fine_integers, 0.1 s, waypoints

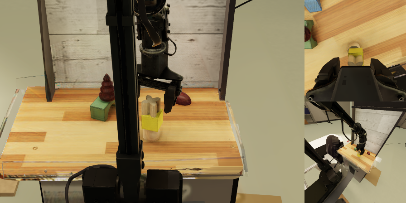R 253 -25 84, 1 0 -100, -40 -92 -1, 52. Camera -371 -15 522, 82 -1 -58, -2 -100 0
25302,-2503,8396,-30720,6371,-197,5200

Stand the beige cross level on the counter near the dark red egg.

25248,-2322,7589,-30799,6078,29,1250
